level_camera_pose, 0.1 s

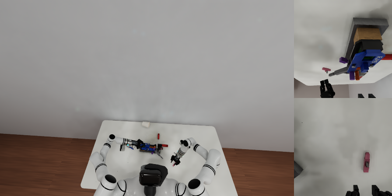R 250 1258 279, -26 93 -25, 73 2 -68, 29. L -31 1168 413, 91 40 -3, 6 -5 100, 14. Camera 1338, 0 75 66, 100 0 0
R563814320474593475573502432029 L492792353591540497506495600014

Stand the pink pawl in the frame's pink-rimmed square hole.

R564815319474593474572501431030 L492792353591540496506495600013
